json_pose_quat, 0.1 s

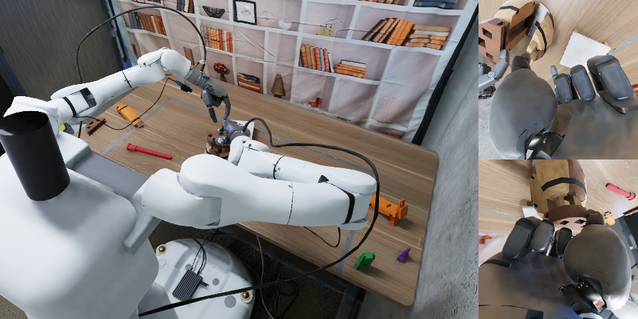R 457 6 190, 1 51 -86, -100 1 0, 40, tips -63 -140 232, -63 -194 232, -28 -136 138, -7 -141 132, 7 -152 120. L 557 58 197, -42 -21 -88, 91 -16 -39, 47, tips -70 138 222, -69 197 222, -32 148 126, -15 158 120, 5 162 111. Camera -231 -439 965, 60 31 -73, 46 -89 0
{"right": {"position": [0.457, 0.006, 0.190], "rotation": [0.187, -0.677, 0.687, 0.186], "gripper": 0.040, "thumb": [-0.063, -0.140, 0.232], "index": [-0.063, -0.194, 0.232], "middle": [-0.028, -0.136, 0.138], "ring": [-0.007, -0.141, 0.132], "little": [0.007, -0.152, 0.120]}, "left": {"position": [0.557, 0.058, 0.197], "rotation": [0.061, -0.725, -0.645, 0.234], "gripper": 0.047, "thumb": [-0.070, 0.138, 0.222], "index": [-0.069, 0.197, 0.222], "middle": [-0.032, 0.148, 0.126], "ring": [-0.015, 0.158, 0.120], "little": [0.005, 0.162, 0.111]}}

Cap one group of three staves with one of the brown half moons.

{"right": {"position": [0.456, 0.005, 0.185], "rotation": [0.186, -0.677, 0.687, 0.186], "gripper": 0.000, "index": [-0.062, -0.193, 0.232]}, "left": {"position": [0.558, 0.058, 0.197], "rotation": [0.062, -0.724, -0.645, 0.234], "gripper": 0.050, "thumb": [-0.069, 0.139, 0.222]}}
